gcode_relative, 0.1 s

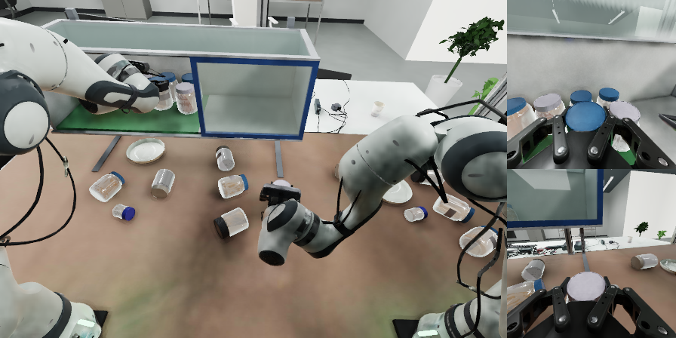R 465 -86 129, 95 -18 -26, -18 -98 0, 73. L 780 416 381, 94 -23 -25, -24 -97 1, 70. Camera -144 34 822, 71 -1 -71, 2 -100 3

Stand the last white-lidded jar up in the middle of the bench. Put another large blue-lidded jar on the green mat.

T1 G91 G1 X0.0 Y0.0 Z-3.8 A0.0 B0.2 C0.0 S62.2
T2 G91 G1 X3.5 Y-0.2 Z-3.8 A0.0 B0.0 C0.0 S60.2
